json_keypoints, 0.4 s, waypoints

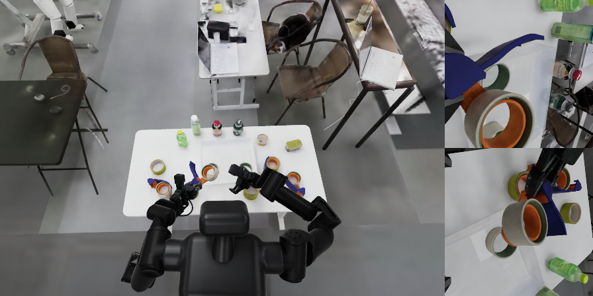R 416 -34 213, 31 58 -76, 93 -34 12, 106. L 416 166 141, 74 -35 -57, -19 -93 32, 43. Camera -100 -17 1474, 49 3 -87, 3 -100 -2
{"right": {"points": [379.7, -103.8, 303.7, 357.4, -13.0, 205.4, 475.4, -55.9, 220.4]}, "left": {"points": [327.5, 207.5, 209.5, 410.5, 136.5, 150.8, 422.5, 194.9, 130.8]}}

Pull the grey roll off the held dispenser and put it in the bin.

{"right": {"points": [381.4, -73.3, 304.3, 348.3, 13.2, 205.1, 471.1, -11.2, 223.7]}, "left": {"points": [311.5, 163.2, 211.8, 396.0, 115.9, 140.2, 402.4, 134.7, 138.0]}}
